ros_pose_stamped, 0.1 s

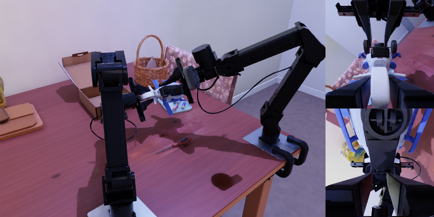R 281 -32 179, 60 67 -44, -67 12 -73, 23. L 325 -12 136, -7 -99 -7, -68 10 -72, 24. Camera -486 516 633, 71 -50 -50, -57 -82 0
right_pose: {position: {x: 0.2810, y: -0.0321, z: 0.1791}, orientation: {x: -0.662, y: 0.532, z: -0.031, w: 0.527}}
right_gripper: {position: 0.0232}
left_pose: {position: {x: 0.3246, y: -0.0118, z: 0.1361}, orientation: {x: 0.247, y: -0.690, z: 0.623, w: 0.274}}
left_gripper: {position: 0.0238}

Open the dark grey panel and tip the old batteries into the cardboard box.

right_pose: {position: {x: 0.2845, y: -0.0333, z: 0.1750}, orientation: {x: -0.666, y: 0.529, z: -0.034, w: 0.526}}
right_gripper: {position: 0.0195}
left_pose: {position: {x: 0.3245, y: -0.0118, z: 0.1360}, orientation: {x: 0.246, y: -0.690, z: 0.622, w: 0.275}}
left_gripper: {position: 0.0000}
